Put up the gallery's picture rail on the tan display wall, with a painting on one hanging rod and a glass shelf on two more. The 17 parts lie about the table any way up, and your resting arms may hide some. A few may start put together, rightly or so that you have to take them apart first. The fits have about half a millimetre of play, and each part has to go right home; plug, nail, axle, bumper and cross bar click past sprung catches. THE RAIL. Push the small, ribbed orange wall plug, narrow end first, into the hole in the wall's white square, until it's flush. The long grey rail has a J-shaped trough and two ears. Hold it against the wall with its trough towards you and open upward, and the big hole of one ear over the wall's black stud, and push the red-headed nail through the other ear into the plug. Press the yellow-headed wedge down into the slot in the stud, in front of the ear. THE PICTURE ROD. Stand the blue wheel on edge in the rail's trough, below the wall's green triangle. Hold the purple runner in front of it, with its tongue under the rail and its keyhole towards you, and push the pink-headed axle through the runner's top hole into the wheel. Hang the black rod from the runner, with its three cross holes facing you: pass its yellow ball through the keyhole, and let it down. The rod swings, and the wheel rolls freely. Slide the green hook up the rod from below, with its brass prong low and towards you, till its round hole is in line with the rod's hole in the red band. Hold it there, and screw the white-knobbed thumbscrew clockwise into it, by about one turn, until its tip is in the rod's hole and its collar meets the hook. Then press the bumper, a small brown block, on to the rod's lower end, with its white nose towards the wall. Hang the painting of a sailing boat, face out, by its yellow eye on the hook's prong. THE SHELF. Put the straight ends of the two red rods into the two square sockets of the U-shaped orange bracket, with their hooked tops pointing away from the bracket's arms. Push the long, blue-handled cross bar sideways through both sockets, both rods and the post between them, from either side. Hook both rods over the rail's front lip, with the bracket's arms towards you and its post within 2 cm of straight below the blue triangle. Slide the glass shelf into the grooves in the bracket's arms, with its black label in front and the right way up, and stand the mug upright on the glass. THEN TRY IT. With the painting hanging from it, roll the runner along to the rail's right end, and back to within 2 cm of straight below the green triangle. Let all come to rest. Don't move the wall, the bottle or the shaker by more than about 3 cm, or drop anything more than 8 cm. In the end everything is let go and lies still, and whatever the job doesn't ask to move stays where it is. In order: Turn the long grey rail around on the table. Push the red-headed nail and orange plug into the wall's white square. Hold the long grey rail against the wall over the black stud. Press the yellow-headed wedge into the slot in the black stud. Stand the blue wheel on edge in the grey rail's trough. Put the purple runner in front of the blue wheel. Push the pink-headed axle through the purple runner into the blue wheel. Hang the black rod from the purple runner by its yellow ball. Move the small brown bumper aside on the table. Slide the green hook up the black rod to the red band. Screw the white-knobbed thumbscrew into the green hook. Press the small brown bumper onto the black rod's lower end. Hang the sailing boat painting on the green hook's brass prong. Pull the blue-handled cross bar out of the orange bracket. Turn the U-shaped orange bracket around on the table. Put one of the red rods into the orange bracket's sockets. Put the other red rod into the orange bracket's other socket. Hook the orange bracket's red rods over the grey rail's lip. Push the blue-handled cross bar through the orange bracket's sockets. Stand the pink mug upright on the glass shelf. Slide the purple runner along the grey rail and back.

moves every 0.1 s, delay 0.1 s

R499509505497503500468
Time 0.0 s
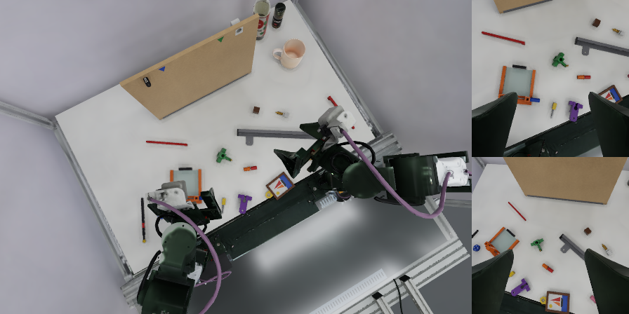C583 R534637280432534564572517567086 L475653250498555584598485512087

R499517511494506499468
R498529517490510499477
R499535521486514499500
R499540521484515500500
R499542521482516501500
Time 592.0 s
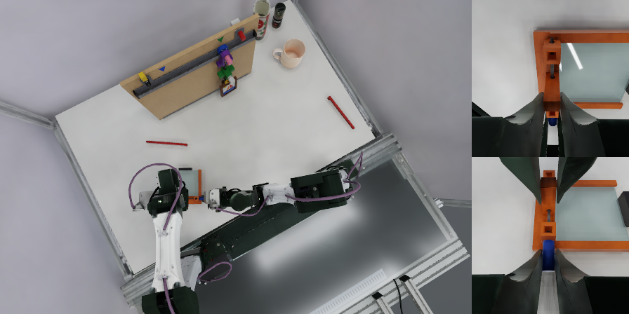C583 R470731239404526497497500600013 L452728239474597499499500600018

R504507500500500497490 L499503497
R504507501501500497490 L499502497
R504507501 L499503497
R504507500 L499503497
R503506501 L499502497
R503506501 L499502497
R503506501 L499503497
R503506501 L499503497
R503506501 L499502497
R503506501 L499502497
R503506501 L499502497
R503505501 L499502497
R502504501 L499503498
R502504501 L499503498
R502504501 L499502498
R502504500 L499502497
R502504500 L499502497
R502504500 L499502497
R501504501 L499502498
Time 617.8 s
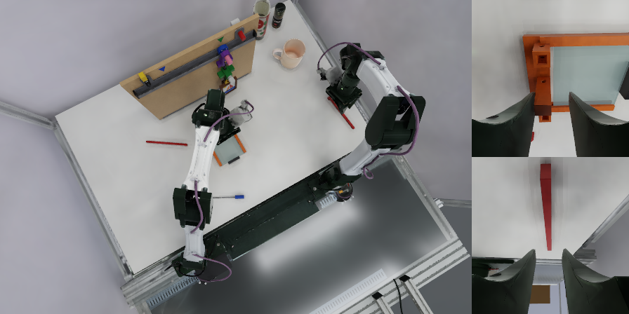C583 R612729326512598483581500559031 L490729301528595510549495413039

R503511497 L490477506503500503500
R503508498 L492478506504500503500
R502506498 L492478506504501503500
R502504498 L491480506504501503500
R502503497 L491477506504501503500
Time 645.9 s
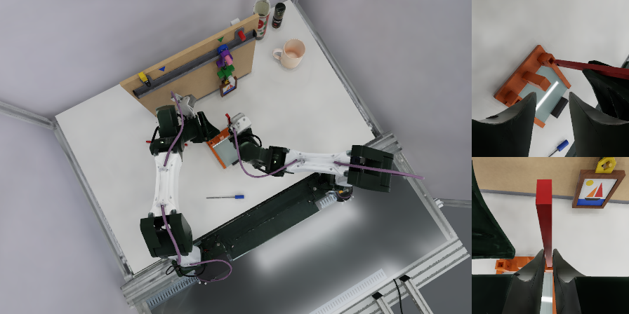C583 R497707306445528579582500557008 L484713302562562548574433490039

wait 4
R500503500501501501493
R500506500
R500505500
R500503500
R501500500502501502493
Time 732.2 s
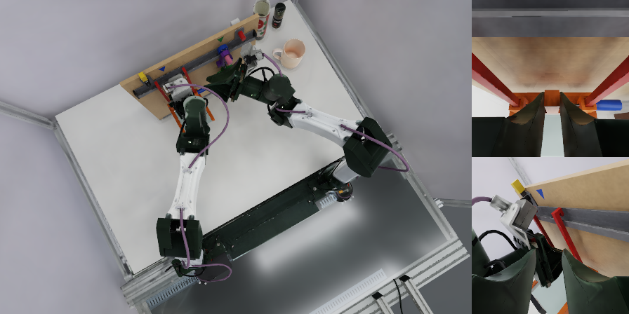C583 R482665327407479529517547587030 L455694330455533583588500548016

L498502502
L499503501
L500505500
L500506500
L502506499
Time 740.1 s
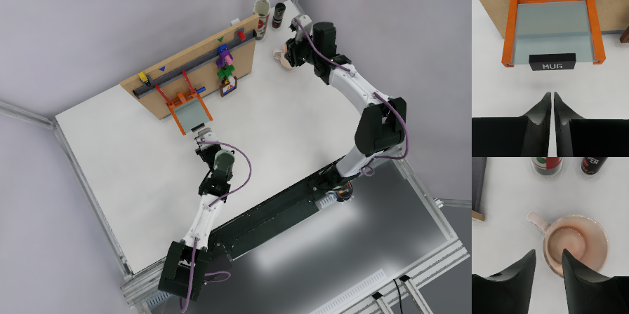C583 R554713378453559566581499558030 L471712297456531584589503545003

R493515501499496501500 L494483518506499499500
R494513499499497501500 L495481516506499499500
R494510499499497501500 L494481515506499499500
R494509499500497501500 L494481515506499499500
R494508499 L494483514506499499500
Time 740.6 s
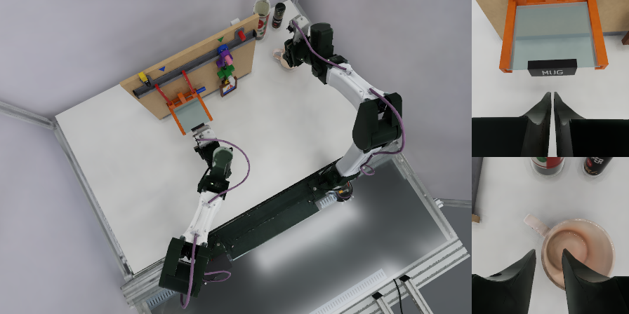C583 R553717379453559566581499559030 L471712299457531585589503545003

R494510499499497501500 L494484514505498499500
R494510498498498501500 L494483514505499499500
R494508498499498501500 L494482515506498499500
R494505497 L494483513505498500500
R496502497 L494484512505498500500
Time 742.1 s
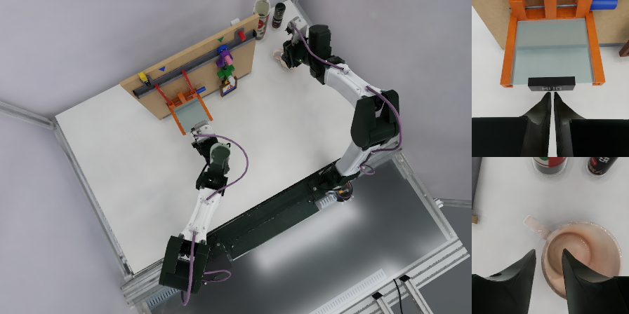C583 R552719380451559565580499560030 L470709303456529585589502545003

L499495503
L499495503
L499495503
L499495502
L499495502
L499495502
R498501499 L501496500
R496502499499499500500 L503498497501500499500
R497501499500499500470 L505499491
R498501500500499500470 L508500485500500500500
R499499501500499500482 L510501477
R500497501499500500494 L512501471
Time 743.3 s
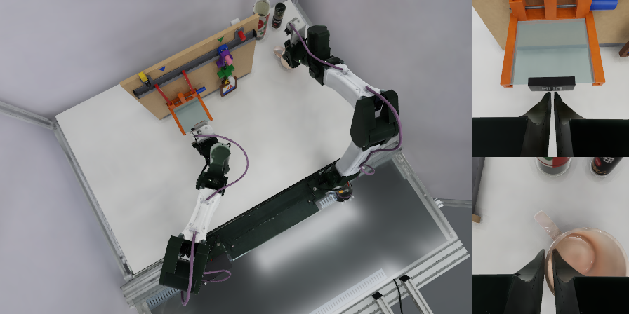C583 R551720379451559564579499561007 L470709302456528585589502546003

R500497501499500500494 L510503471
R500494501499500500494 L510505471
R500491501 L507509472496500500500
R500489500 L507512471495500500500
R500486500 L506512475495501500500
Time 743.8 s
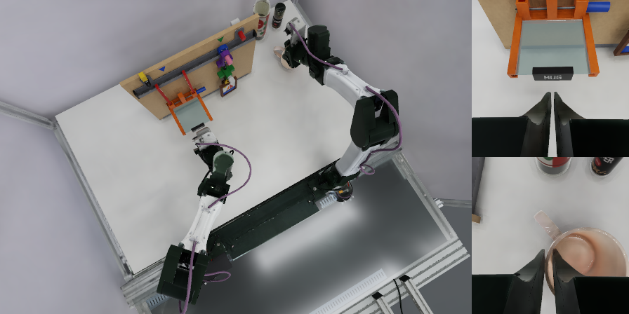C583 R551720379451559564579500561007 L472706298456525586589500545003

R500483501 L505513479495500500500
R500481501 L504515481494500500500
R499478502 L504515482494500501500
R499475503 L504515482494501501500
R499473504 L504515483494501501500
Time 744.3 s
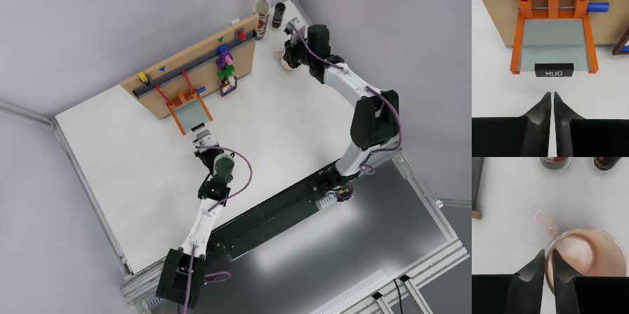C583 R552720378451562562579501561007 L472706296456525586589499546003

R499473505504500501494 L503514485494501501500
R499474505504500501494 L501509490495500500500
R498475505504500501494 L499506494496500500500
R498474505504500501494 L499504497
R498474506505500502494 L499503498
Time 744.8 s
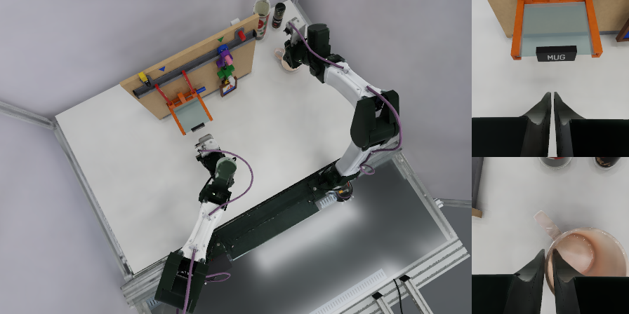C583 R552720378452563561579501561007 L473708292457528586589501545003

R499473507505500502494 L500502500
R499476506505500502494
R500480504504500501494
R500489502
R501498500
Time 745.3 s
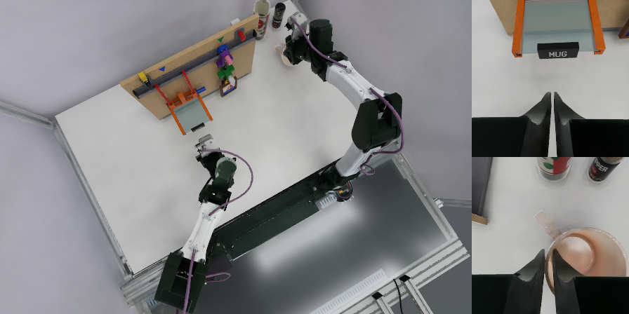C583 R551712380451559564579499561007 L473709292456529585589502545003

R501505499
R501507499
R501506499
R501505500
R501505500
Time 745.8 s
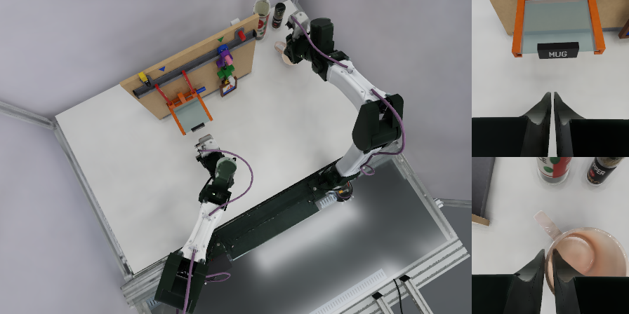C583 R551712379451559564579500561007 L473709292457529585589502545003

R501505500
R500505500
R501505500
R500504500
R495499490499498500494 L496499501503499496500
R491493481499496500494 L492498501506499491500
R485486469499494500494 L489497500509499486500
R480479459499493500494 L485496499511498483500
R482476461501493500494 L488492500511498484500
R482473462501493500494 L492489501512499483500
R485477461500494500494 L493490501512500483500
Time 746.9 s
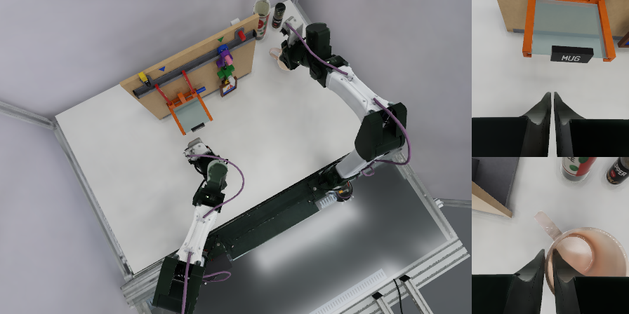C583 R545707370446559560575500567007 L469709291458529586587487547003

R486483459498494499494 L491492499511500483500
R485484456497494499494 L490491498512500483500
R484482456498494499494 L491489498512500483500
R486483457498495499494 L492489498512500483500
R486483457498495499494 L493487498512500483500
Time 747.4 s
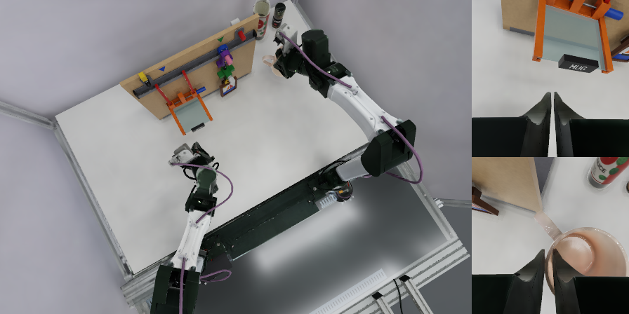C583 R537697357440558555567499574007 L466708291462527589582466546003

R487484457497496498494 L493488497513501483500
R489485460497497498494 L493489496512501484500
R489485459496497498494 L492488496512501484500
R489482460497497499494 L493486496513502484500
R489480463498498499494 L494485495513502484500
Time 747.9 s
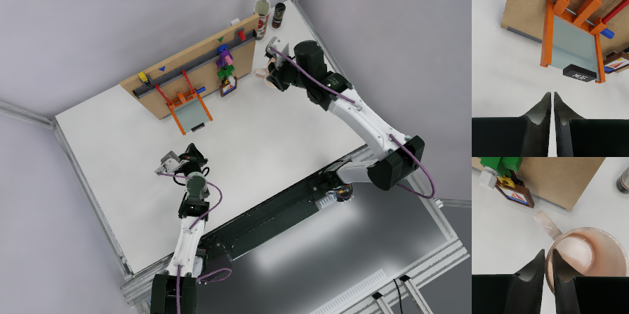C583 R530691342435559548559499581007 L462705289465523591574447542003

R487475463499498500494 L494485494513502484500
R486472464500498500494 L495484493513502483500
R487471466500498500494 L495484493513502484500
R485473467500498500494 L496486493512503485500
R482476467499498500494 L497486493512503486500
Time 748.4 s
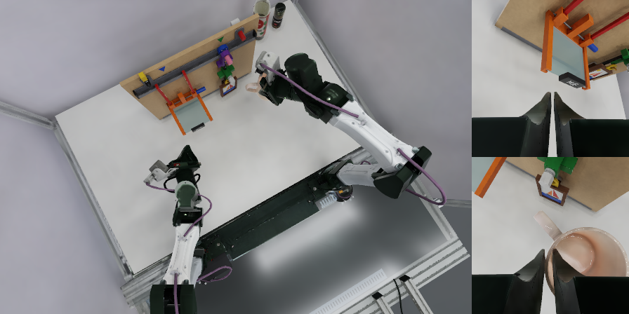C583 R521682326431560540550500587007 L458701286468517593561428534003

R483481472499498500494 L498488494510503488500
R478485475499497500494 L500489495508503491500
R473489479499497500494 L501491498506502495500
R473493484499498499494 L501493499504502497500
R466501487499497499494 L500496499503501498500
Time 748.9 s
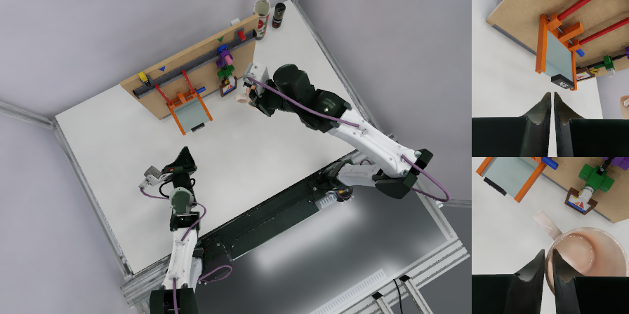C583 R512675315426559534542500591007 L458699285471513595554420528003

R464507490499497498494 L499497498
R462507492499497498494 L499497498
R458505492499496499494 L499498499
R457503492500496500494 L499497499
R458502492500496501494 L500498500
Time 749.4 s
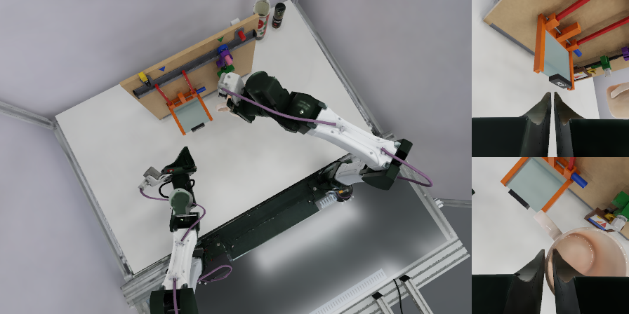C583 R496678310425561525532501595007 L458698284472512595553419526003

R457503491500495500494
R456503491500494501494
R456503491500494501494
R457505490499494500494
R456505488499493499494
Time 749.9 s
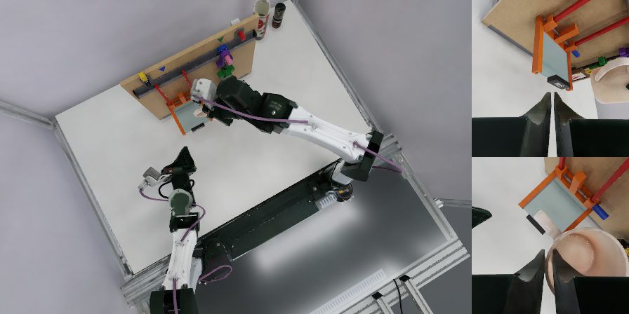C583 R480679307423560519524501597007 L458698284472511595553419525003

R458506487499493499494
R463509489499493499494
R470511491499493498494
R474510494500494498494
R482508496500496498494
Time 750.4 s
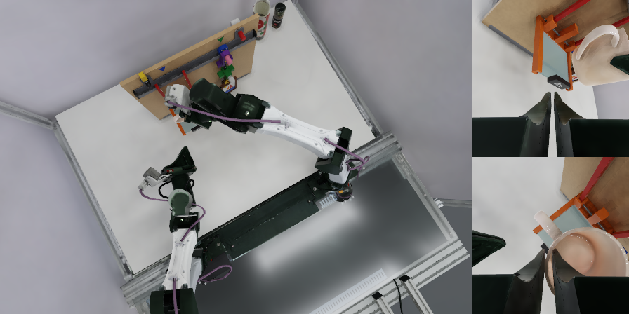C583 R465681304421560512516502599007 L458698284472511595553419525003

R487509497500496498494
R490509498500497498494
R489508501
R489508502
R492508501
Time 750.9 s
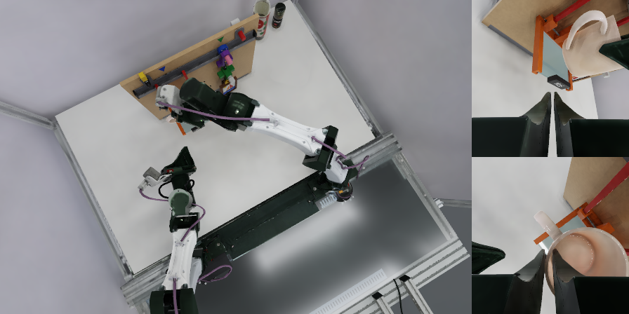C583 R459683305421560509513502599007 L458698284472511595553419525003

R495509502
R496509503
R496508505
R495508505
R496506504
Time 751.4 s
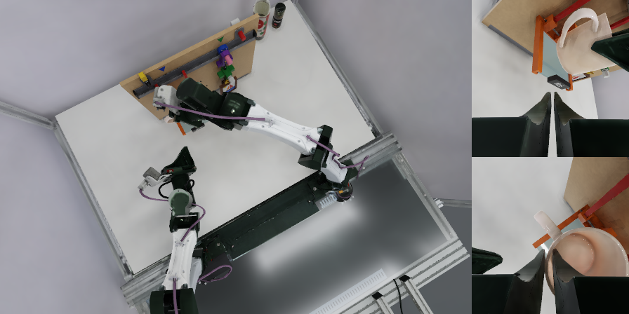C583 R458685305421561508512502599007 L458698284472511595553419525003

R497504503
R498502502
R498501502
R498501502
R498501502
R498501502
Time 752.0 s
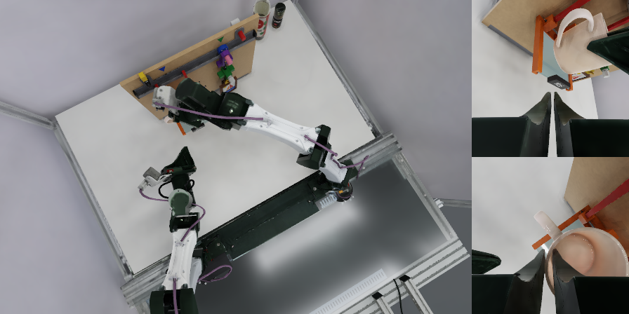C583 R457686305421561508512502599007 L458698284472511595553419525003

R499502502
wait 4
R501502500
R502504500
R502507500501500500494
R503509499
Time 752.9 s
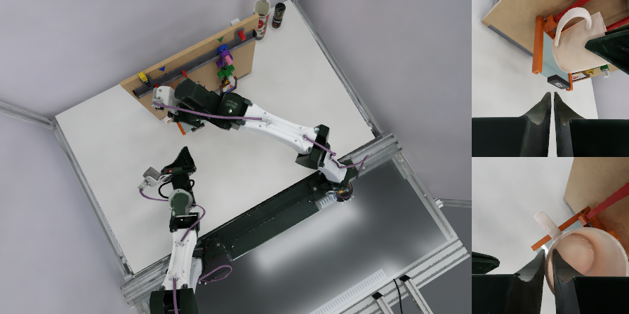C583 R457687305422562508512502599007 L458698284472511595553419525003

R502505499
R502497499503500503494
R503499499502501502494
R503501499
R503502499
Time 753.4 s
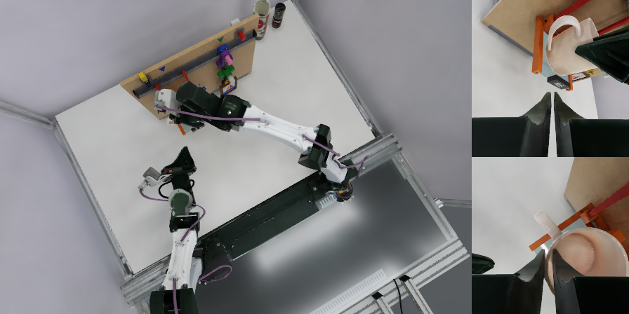C583 R457691305422562508511501599007 L458698284472511595553419525003

R503503499
R503503499
R503503499
R504503498
R504503498
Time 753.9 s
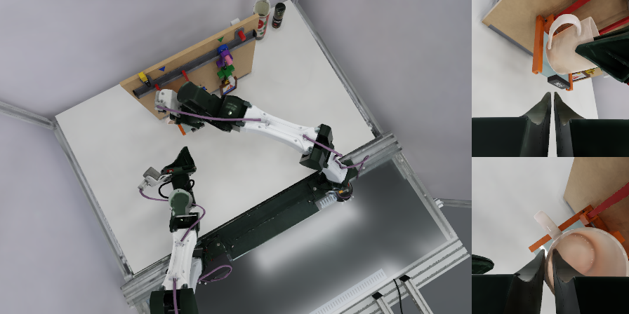C583 R457690306421560508511500599007 L458698284472512595553419525003

R504503499
R503503500
R503503500
R503503500
R503503500
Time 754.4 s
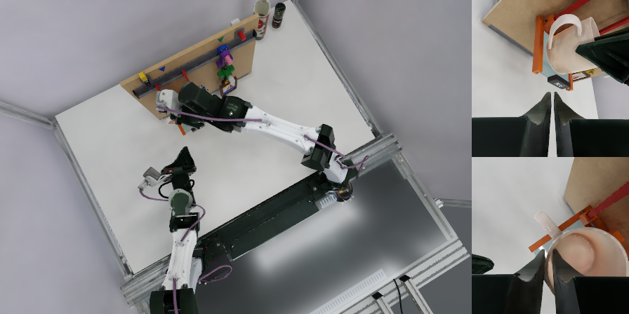C583 R457690306420560509511500599007 L458698284472512595553419525003

R503503500
R503503500
R503503500
R503503500
R503503500
R503503499
R502503499
R502502499
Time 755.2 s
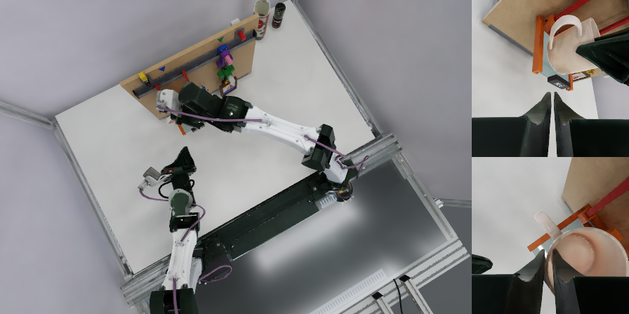C583 R457691306421560510512499599007 L458698284472512595553419525003

R501502499
R501502499
R501502498
R501502498
R501502499
R501502499
R501502499
R501502499
R501502499
R501503499
R501504500
R501504500
R501505500
R501505500
R501505500
R501505500
R501505499
R501505499
R501505500
R500505500
R500505500
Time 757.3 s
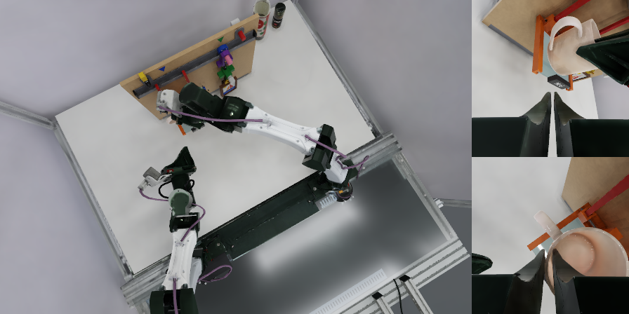C583 R458691306421560510512499599007 L458698284472512595553419525003

R500505500
R500504500
R500505500
R499504499
R500504500
R500504500
R500504500
R500504500
R500502500
R501500501500500500494
R500500500500500500524
R500500500500500500524
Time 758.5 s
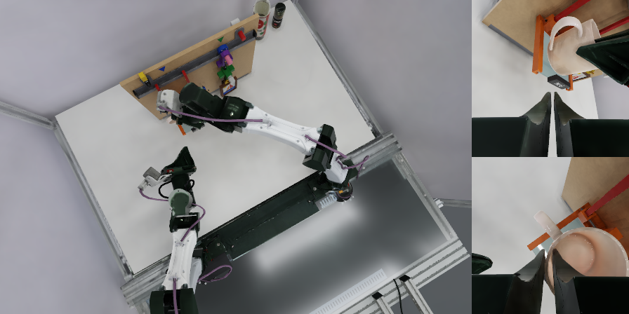C583 R458691306421560510512499599008 L458698284472512595553419525003

R500499500500500500521
R493486503502500505500
R488475505504500509500
R487471505505500511500
R487472505504500510500
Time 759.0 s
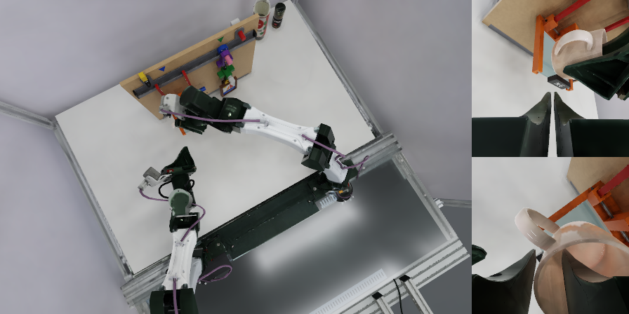C583 R461698304427568507512502599030 L458698284472512595553419525003

R488473505504500510500
R490475505504501509500
R497475503503500507500
R505474500502500504500
R511470499
